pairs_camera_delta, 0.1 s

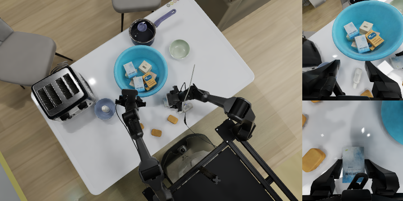R 125 4 1255, -40 23 89, -18 -97 17, 56. L -112 -17 1111, -9 -42 90, 98 11 15, 63. Camera 1258, 0 -16 -99

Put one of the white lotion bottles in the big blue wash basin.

R: position x=+0 y=+0 z=+0 rotation rx=+0.0 ry=+0.0 rz=+0.1 grip=-4 | L: position x=+5 y=+32 z=+32 rotation rx=-7.6 ry=+4.2 rz=+4.9 grip=-1
